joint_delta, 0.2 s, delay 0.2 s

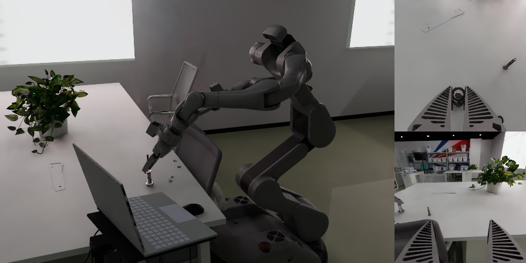R joints -127 4 8 -164 5 -16 5, 349 -266 183, 95 -3 -32, -3 -100 -1, 119. L joints -26 47 83 -82 -69 50 -15, 684 125 84, 41 -40 -82, -70 -72 0, 28. Camera 1030 1682 829, -33 -88 -34, -94 35 0

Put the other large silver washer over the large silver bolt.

L511500501502504483504496
